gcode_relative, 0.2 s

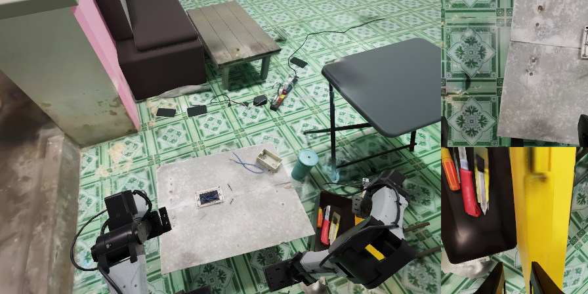R 97 -513 90, -22 -28 -94, -57 -74 35, 21. L 251 234 222, 34 2 -94, 8 -100 0, 98. Camera 77 51 893, 49 -13 -86, -26 -96 0

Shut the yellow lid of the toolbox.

T1 G91 G1 X-26.2 Y-45.6 Z7.9 A1.3 B-2.1 C0.3 S7.1
T2 G91 G1 X0.0 Y0.0 Z0.0 A0.0 B0.0 C0.0 S98.2
